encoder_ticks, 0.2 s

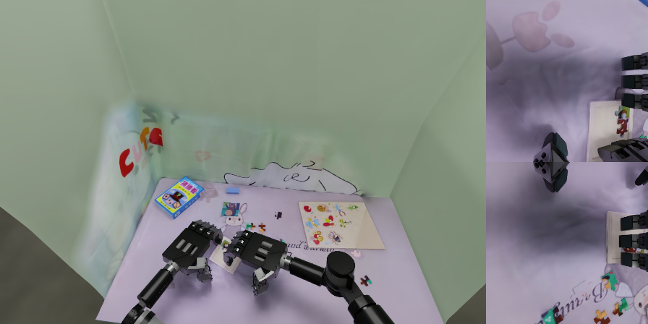R joints 94 -91 -86 -69 -104 -42 82, 327 -35 36, -19 -13 -97, -91 -36 23, 114, tips -111 -42 144, -160 -172 129, -135 -193 129, -109 -213 122. L joints -63 -98 -98 78 -145 -29 -16, 376 125 23, -18 -4 -98, 96 19 -19, 114, tips -109 42 144, -159 172 126, -135 194 125, -108 213 119. Torso joints 100. Base. Camera 44 0 885, 71 0 -71, 0 -100 1
3113,1012,1072,1262,864,1571,2986,114,-111,-42,144,-160,-172,129,-135,-193,129,-109,-213,122,1334,928,932,2934,400,1713,1865,114,-109,42,144,-159,172,126,-135,194,125,-108,213,119,100,0,0,2048

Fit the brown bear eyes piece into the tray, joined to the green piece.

3107,1012,1072,1239,848,1568,3012,114,-111,-42,143,-160,-172,129,-135,-193,129,-109,-213,122,1334,928,932,2934,400,1713,1865,114,-109,42,144,-159,172,127,-134,193,124,-108,213,119,100,0,0,2048
